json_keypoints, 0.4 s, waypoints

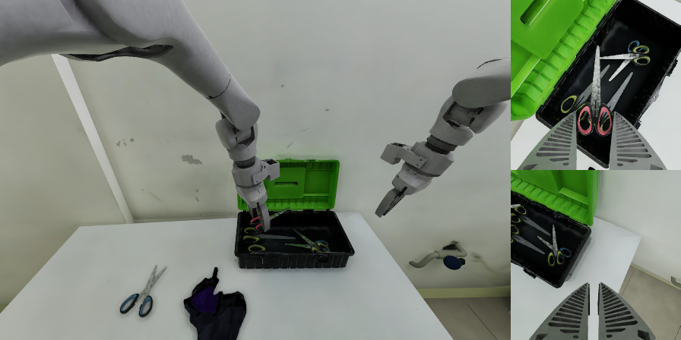R 533 -370 186, 14 18 -97, 49 -87 -9, 15. L 550 11 137, 10 -16 -98, -84 -55 0, 60. Base. Camera 46 26 626, 86 0 -50, -1 -100 -1
{"right": {"points": [516.5, -391.5, 302.8, 524.6, -354.8, 187.5, 541.7, -385.3, 184.3]}, "left": {"points": [537.2, 30.1, 254.5, 516.3, -11.2, 136.9, 582.8, 32.5, 136.6]}, "base": [0.0, 0.0, 0.000]}

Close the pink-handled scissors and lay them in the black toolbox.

{"right": {"points": [516.5, -391.5, 302.7, 524.1, -353.9, 187.5, 542.2, -386.1, 184.2]}, "left": {"points": [535.2, 30.1, 230.5, 517.9, -10.0, 112.8, 579.4, 31.6, 112.9]}}
